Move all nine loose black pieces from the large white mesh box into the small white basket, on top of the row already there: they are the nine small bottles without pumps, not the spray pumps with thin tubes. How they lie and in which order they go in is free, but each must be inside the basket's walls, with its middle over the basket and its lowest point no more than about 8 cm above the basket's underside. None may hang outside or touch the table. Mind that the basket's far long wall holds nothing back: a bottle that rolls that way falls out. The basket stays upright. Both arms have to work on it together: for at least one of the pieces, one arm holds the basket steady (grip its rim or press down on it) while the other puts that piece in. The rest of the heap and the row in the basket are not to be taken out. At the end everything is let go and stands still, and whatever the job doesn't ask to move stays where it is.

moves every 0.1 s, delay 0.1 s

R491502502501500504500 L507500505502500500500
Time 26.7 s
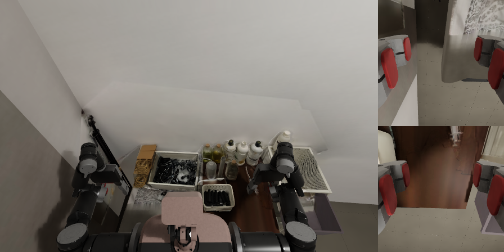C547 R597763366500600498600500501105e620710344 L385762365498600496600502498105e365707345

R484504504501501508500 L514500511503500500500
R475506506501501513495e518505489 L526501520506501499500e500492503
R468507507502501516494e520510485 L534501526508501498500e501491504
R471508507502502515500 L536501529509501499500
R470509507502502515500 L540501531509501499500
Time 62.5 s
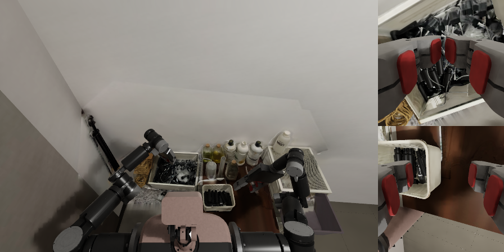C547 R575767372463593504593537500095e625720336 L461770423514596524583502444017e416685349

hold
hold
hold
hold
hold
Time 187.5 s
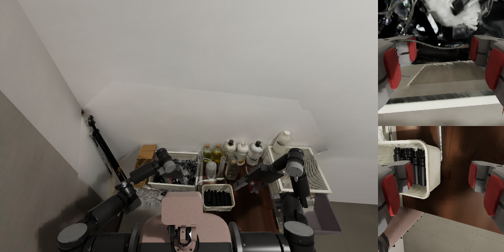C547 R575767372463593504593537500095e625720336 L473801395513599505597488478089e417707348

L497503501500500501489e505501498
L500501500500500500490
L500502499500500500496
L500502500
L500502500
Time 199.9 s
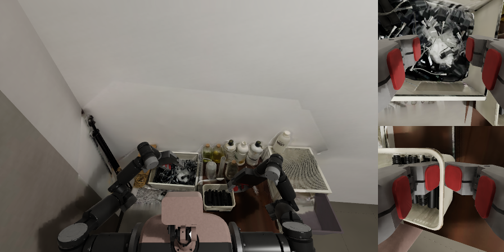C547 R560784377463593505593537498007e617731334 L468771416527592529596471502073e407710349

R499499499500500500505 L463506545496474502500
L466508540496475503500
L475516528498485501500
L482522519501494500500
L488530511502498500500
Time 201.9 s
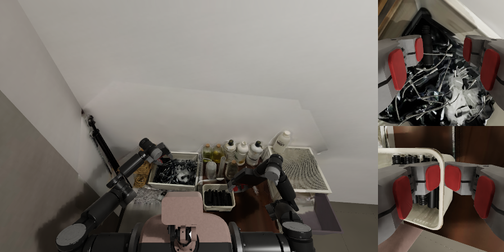C547 R560784377463593505593537498008e617731334 L449789439514593534588472539070e407704351

Le497505500
Le497505500
Le497504500
Le497504500
Le497505500
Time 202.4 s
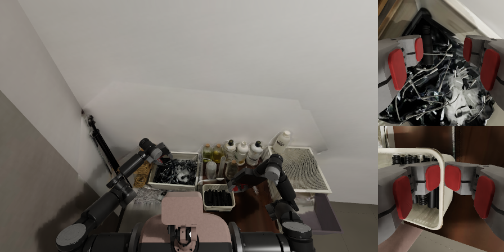C547 R560784377463593505593537498008e617731334 L449789439514593534588472539072e407704351

Le497505500
Le497505500
Le497505500
Le497505500
Le497504500
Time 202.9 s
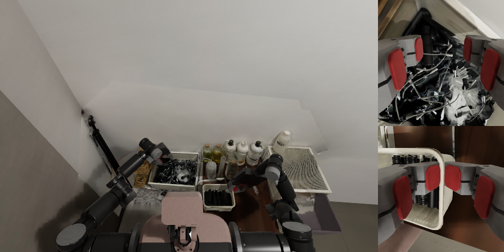C547 R560784377463593505593537498008e617731334 L449789439514593534588472539070e407704351

Le497504500
Le497505500
Le497505500
Le497505500
Le497505500
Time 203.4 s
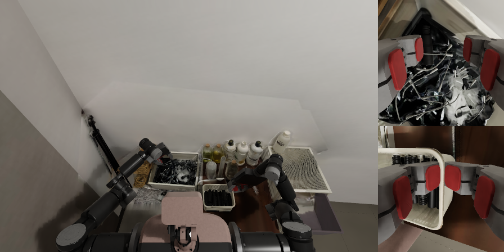C547 R560784377463593505593537498008e617731334 L449789439514593534588472539072e407704351

Le497505500
Le497504500
Le497504500
Le497505500
Le497505500
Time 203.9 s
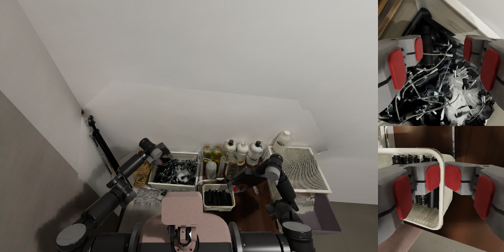C547 R560784377463593505593537498008e617731334 L449789439514593534588472539070e407704351

Le497505500
Le497504500
Le497504500
Le497505500
Le497505500
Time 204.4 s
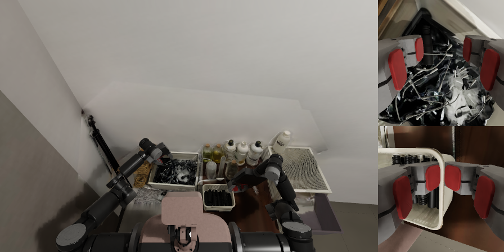C547 R560784377463593505593537498008e617731334 L449789439514593534588472539072e407704351

Le497505500
Le497505500
Le497505500
Le497505500
Le497504500
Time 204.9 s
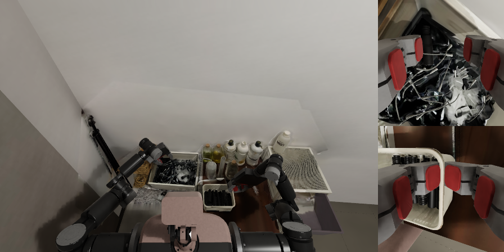C547 R560784377463593505593537498008e617731334 L449789439514593534588472539070e407704351

Le497504500
Le497505500
Le497505500
Le497505500
Le497504500
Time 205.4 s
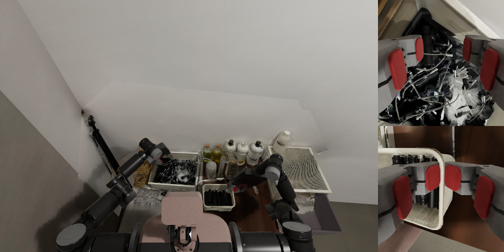C547 R560784377463593505593537498008e617731334 L449789439514593534588472539072e407704351

Le497504500
Le497505500
Le497505500
Le497505500
Le497504500
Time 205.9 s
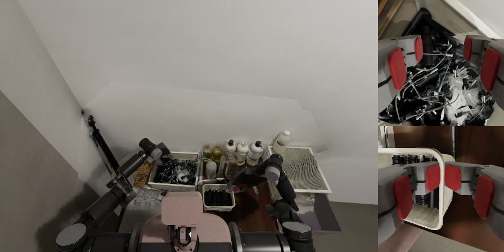C547 R560784377463593505593537498008e617731334 L449789439514593534588472539071e407704351

Le497505500
Le497505500
Le497505500
Le497505500
Le497505500
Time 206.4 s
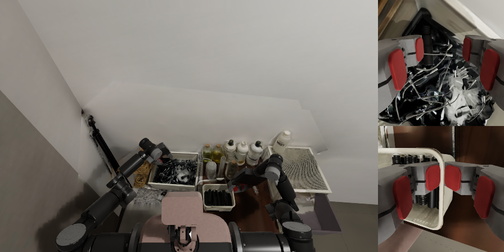C547 R560784377463593505593537498008e617731334 L449789439514593534588472539072e407704351

Le497504500
Le497504500
Le497505500
Le497505500
Le497504500
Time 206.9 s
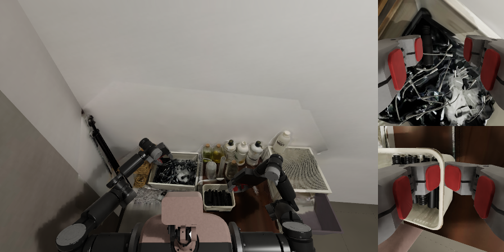C547 R560784377463593505593537498008e617731334 L449789439514593534588472540071e407704351

Le497505500
Le497505500
Le497505500
Le497505500
Le497505500
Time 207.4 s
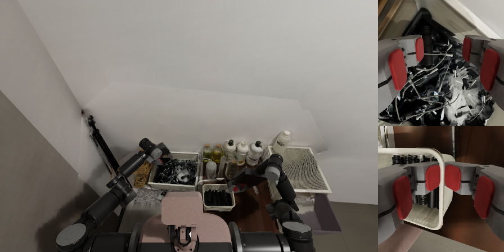C547 R560784377463593505593537498008e617731334 L449789439514593534588472540071e407704351

Le497504500
Le497504500
Le497505500
Le497505500
Le497504500
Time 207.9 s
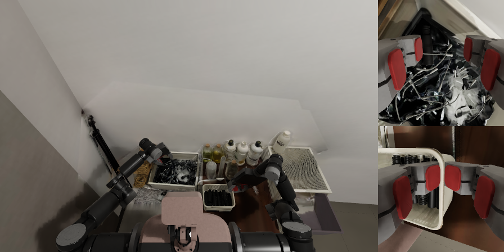C547 R560784377463593505593537498008e617731334 L449789439514593534588472540071e407704351

Le497505500
Le497505500
Le497504500
Le497505500
Le497505500
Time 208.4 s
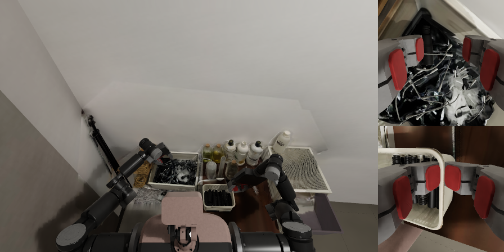C547 R560784377463593505593537498008e617731334 L449789439514593534588472540069e407704351

Le497504500
Le497505500
Le497505500
Le497505500
Le497505500
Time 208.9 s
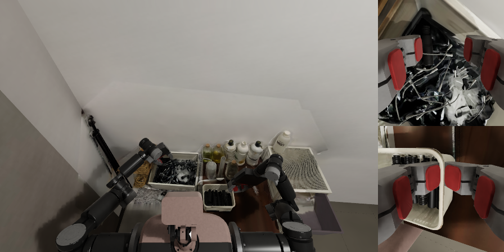C547 R560784377463593505593537498008e617731334 L449789439514593534588472540071e407704351

Le497504500
Le497504500
Le497505500
Le497505500
Le497505500
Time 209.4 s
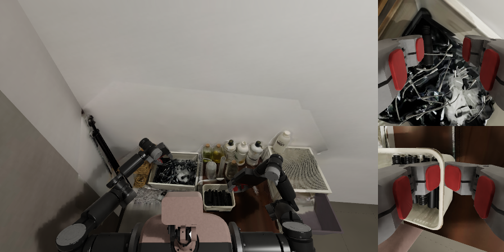C547 R560784377463593505593537498008e617731334 L449789439514593534588472540071e407704351

Le497505500
Le497504500
Le497504500
Le497505500
Le497505500
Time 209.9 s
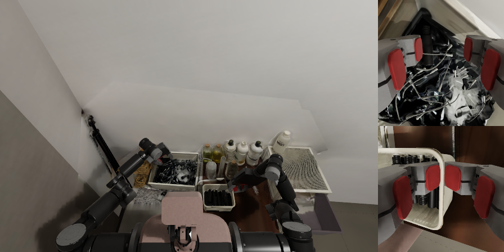C547 R560784377463593505593537498008e617731334 L449789439514593534588472540071e407704351

Le497505500
Le497505500
Le497504500
Le497504500
Le497505500
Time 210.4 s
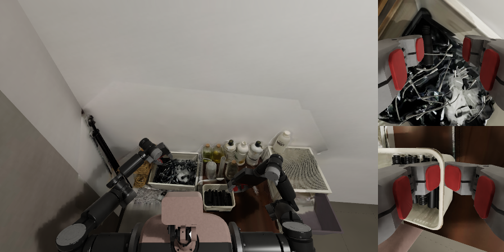C547 R560784377463593505593537498008e617731334 L449789439514593534588472540071e407704351

Le497505500
Le497505500
Le497505500
Le497505500
Le497504500
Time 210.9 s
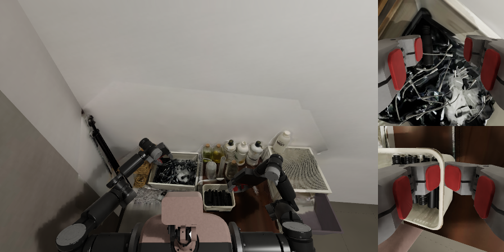C547 R560784377463593505593537498008e617731334 L449789439514593534588472540073e407704351

Le497505500
Le497505500
Le497504500
Le497504500
Le497505500
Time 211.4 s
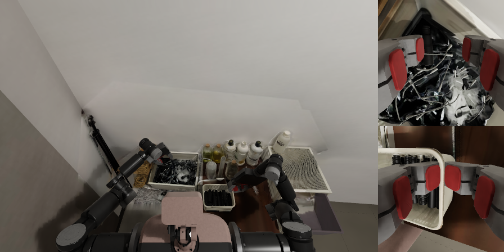C547 R560784377463593505593537498008e617731334 L449789439514593534588472540071e407704351

Le497505500
Le497505500
Le497505500
Le497505500
Le497505500
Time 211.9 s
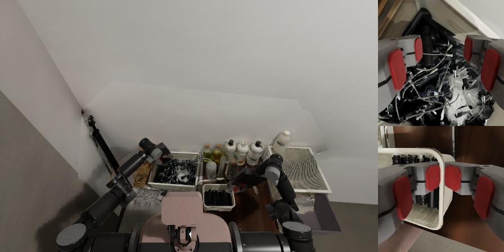C547 R560784377463593505593537498008e617731334 L449789439514593534588472540071e407704351

Le497504500
Le497504500
Le497505500
Le497505500
Le497505500
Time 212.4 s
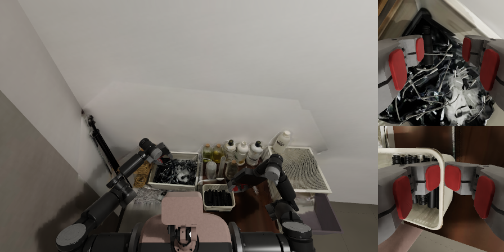C547 R560784377463593505593537498008e617731334 L449789439514593534588472540071e407704351

Le497505500
Le497504500
Le497504500
Le497505500
Le497505500
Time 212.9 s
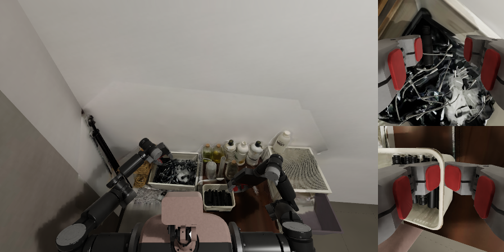C547 R560784377463593505593537498008e617731334 L449789439514593534588472540074e407704351

Le497504500
Le497505500
Le497505500
Le497505500
Le497504500
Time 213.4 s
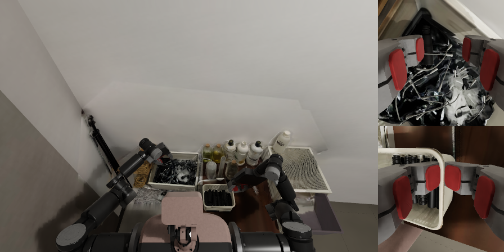C547 R560784377463593505593537498008e617731334 L449789439514593534588472540071e407704351

Le497504500
Le497505500
Le497505500
Le497505500
Le497505500
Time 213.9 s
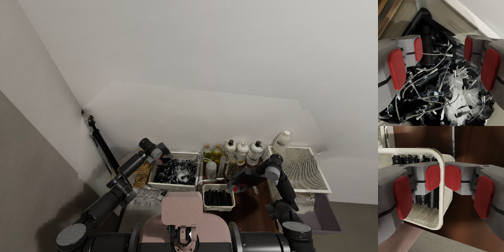C547 R560784377463593505593537498008e617731334 L449789439514593534588472540072e407704351

Le497504500
Le497505500
Le497505500
Le497505500
Le497505500
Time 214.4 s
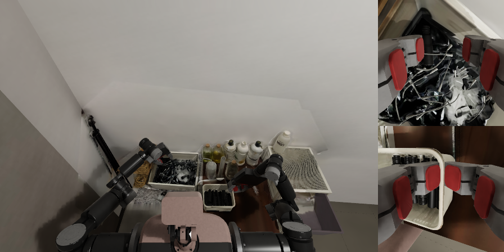C547 R560784377463593505593537498008e617731334 L449789439514593534588472540071e407704351

Le497504500
Le497504500
Le497505500
Le497505500
Le497505500
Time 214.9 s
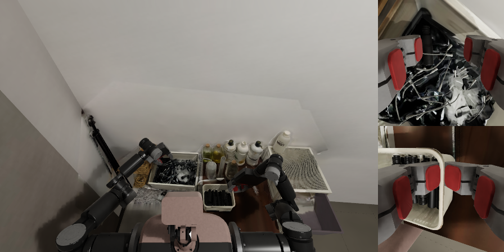C547 R560784377463593505593537498008e617731334 L449789439514593534588472540072e407704351

Le497505500
Le497504500
Le497504500
Le497505500
Le497505500
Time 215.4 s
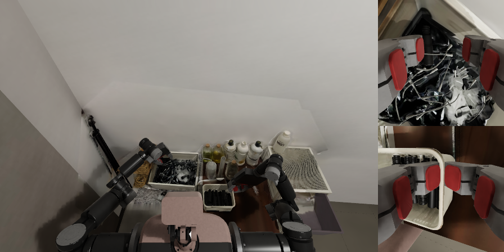C547 R560784377463593505593537498008e617731334 L449789439514593534588472540071e407704351

Le497505500
Le497505500
Le497504500
Le497504500
Le497505500
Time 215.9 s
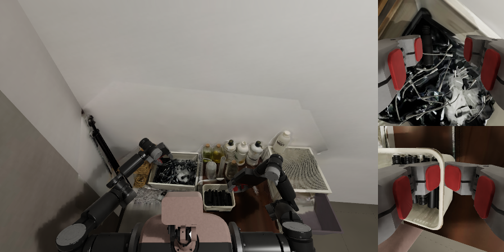C547 R560784377463593505593537498008e617731334 L449789439514593534588472540072e407704351

Le497505500
Le497505500
Le497504500
Le497505500
Le497505500
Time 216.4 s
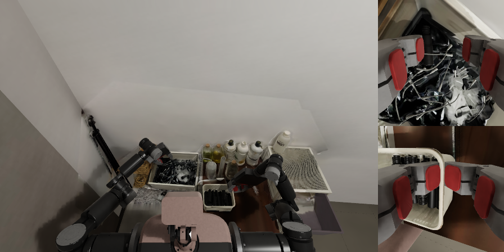C547 R560784377463593505593537498008e617731334 L449789439514593534588472540071e407704351

Le497504500
Le497505500
Le497505500
Le497505500
Le497505500
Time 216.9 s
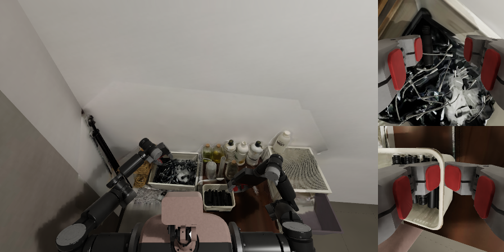C547 R560784377463593505593537498008e617731334 L449789439514593534588472540072e407704351

Le497504500
L500501500501500501472e499505499
L499502500501500501467e500504499
L499504499
L499502500500499501510
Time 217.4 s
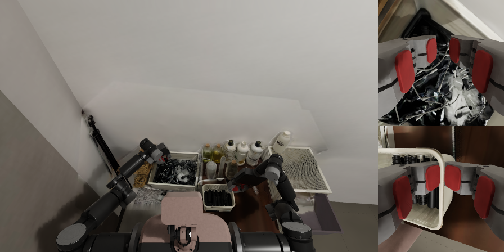C547 R560784377463593505593537498008e617731334 L449790439513593535588473539033e407705350

L499502500
L499502499
L500502499500499501507
L500502500e504493501
L499502500499500501500
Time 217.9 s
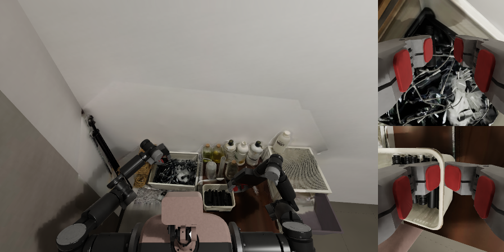C547 R560784377463593505593537498008e617731334 L447792439511593534587474541038e408705350

L498502500e504494500
L499501500500499501507
hold
L500501500500499501500
L499502500
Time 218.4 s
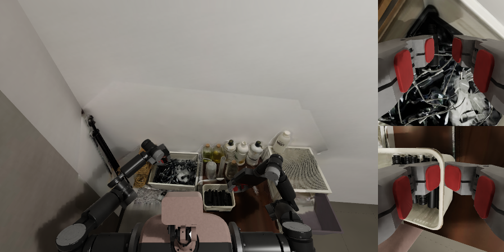C547 R560784377463593505593537498008e617731334 L447793438510594533587476542036e409703350

L500502500500500502500
L499502499
L500500500e500499501
L500502500500499501500
L499502500
